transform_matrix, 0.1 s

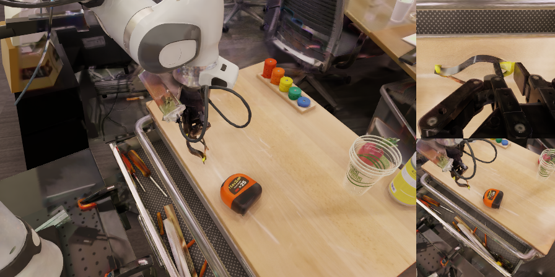R 425 101 67, -10 2 -99, -2 100 2, 21. Camera 234 -357 595, 31 59 -74, 89 -46 0
matrix: -0.995 -0.025 -0.099 0.425 -0.027 0.999 0.018 0.101 0.098 0.021 -0.995 0.067; gripper: 0.021

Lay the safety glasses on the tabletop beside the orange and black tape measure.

matrix: -0.993 -0.034 -0.113 0.455 -0.033 0.999 -0.007 0.092 0.114 -0.003 -0.994 0.060; gripper: 0.000
